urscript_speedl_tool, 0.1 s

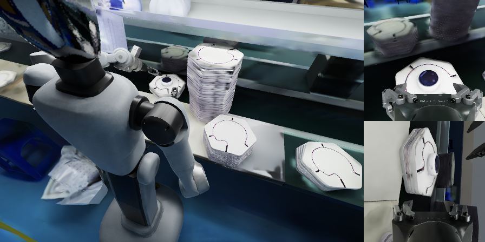R -39 724 873, 9 37 92, 4 -93 37, 71. L -167 649 997, 48 66 58, 77 0 -64, 101. Camera 833, 0 75 66, 100 0 0

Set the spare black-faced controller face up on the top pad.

speedl(in_tool([0.000, 0.000, 0.000, 0.00, 0.00, 0.00]), a=5) # right
rq_move(80) # right
speedl(in_tool([0.006, -0.002, 0.001, 0.00, 0.00, 0.00]), a=5) # left
rq_move(0) # left
